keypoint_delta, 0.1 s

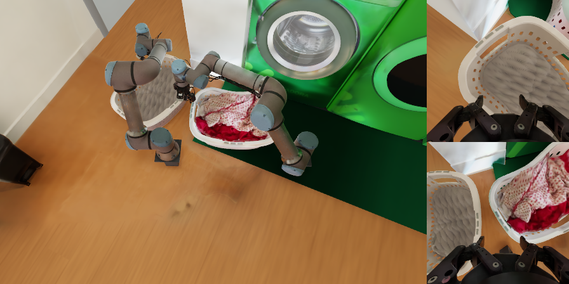R -203 1282 871, -2 100 4, 78 4 -63, 88. L -466 1397 1255, 0 100 -1, 22 0 -97, 87. Camera 1699, -2 91 41, 100 3 0

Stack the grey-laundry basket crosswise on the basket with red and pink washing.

R435576564492496502493503504 L408500467546501519455499485
